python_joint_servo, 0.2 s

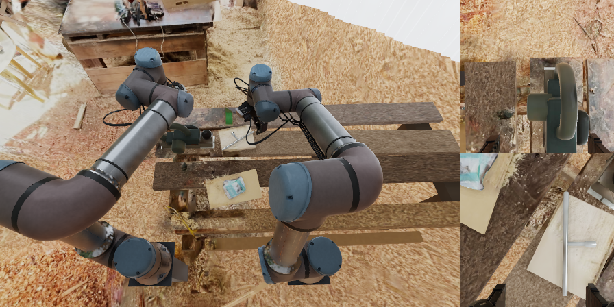R joints 96 -76 98 -112 -90 63, 544 -106 180, 0 0 -100, 83 56 0, 80. L joints 69 -86 98 -102 -90 70, 525 252 257, 0 0 -100, 100 0 0, 87. Camera -94 9 1066, 49 -1 -87, -1 -100 1
right.servo_j([1.684, -1.328, 1.718, -1.957, -1.563, 1.099])
right.gripper.move(0.080)
left.servo_j([1.212, -1.506, 1.719, -1.781, -1.564, 1.222])
left.gripper.move(0.087)

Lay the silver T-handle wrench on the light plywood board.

right.servo_j([1.665, -1.369, 1.719, -1.915, -1.563, 1.081])
right.gripper.move(0.088)
left.gripper.move(0.088)
